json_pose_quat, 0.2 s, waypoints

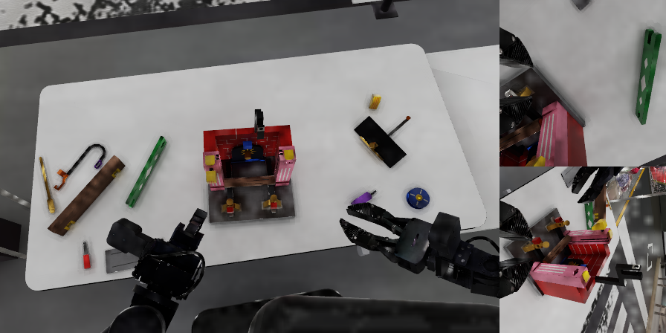R 259 -173 214, 62 63 -47, 72 -70 1, 21. L 333 146 109, 53 -20 -83, 63 -56 54, 35. Camera 141 58 925, 35 -7 -93, -19 -98 0
{"right": {"position": [0.259, -0.173, 0.214], "rotation": [0.197, -0.789, -0.336, -0.475], "gripper": 0.021}, "left": {"position": [0.333, 0.146, 0.109], "rotation": [0.213, 0.860, 0.416, 0.205], "gripper": 0.035}}

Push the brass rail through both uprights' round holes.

{"right": {"rotation": [0.197, -0.789, -0.335, -0.475]}, "left": {"position": [0.345, 0.183, 0.111], "rotation": [0.185, 0.878, 0.384, 0.217], "gripper": 0.036}}
